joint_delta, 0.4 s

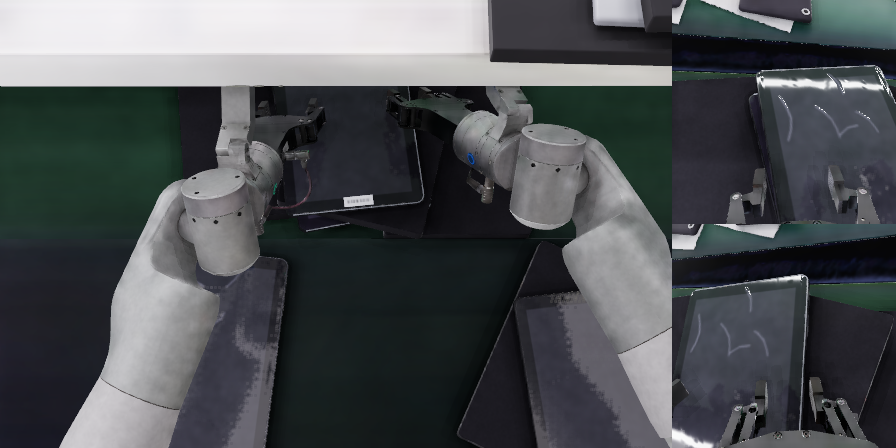R joints 35 16 -37 -75 70 42 -23, 606 -42 88, 63 42 -66, 21 -90 -37, 35. L joints -24 12 26 -85 -54 44 32, 592 100 90, 73 -20 -65, -6 -97 22, 51. Camera 132 53 1098, 31 -1 -95, -2 -100 0

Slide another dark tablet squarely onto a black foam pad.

R498483488516490485502499 L499487515521510484498499
